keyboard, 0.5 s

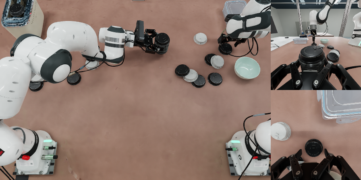R 540 1003 669, 0 100 -1, 100 0 1, 89. L 145 932 648, 97 22 1, 1 0 -100, 84. Camera 1034, -1 93 36, 100 1 0

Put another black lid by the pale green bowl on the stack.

R> f9 L> x11
